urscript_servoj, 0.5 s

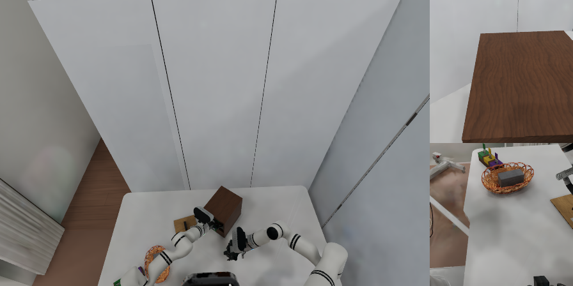R joints 37 77 -134 -89 99 51 -61, 295 -69 132, 1 62 -79, 100 -2 0, 0. L joints -38 -119 116 73 158 41 171, 476 -31 116, 58 -47 -66, -62 -78 0, 59. Camera -48 -35 1271, 69 -1 -72, -4 -100 -3
servoj([0.6412, 1.3513, -2.3356, -1.5449, 1.7311, 0.8832, -1.0628]) # right
rq_move(255) # right
servoj([-0.6679, -2.0853, 2.0178, 1.2687, 2.7520, 0.7113, 2.9882]) # left
rq_move(5) # left

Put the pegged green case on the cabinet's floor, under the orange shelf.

servoj([-0.6665, -2.0851, 2.0188, 1.2671, 2.7568, 0.7170, 2.9883]) # left
rq_move(0) # left
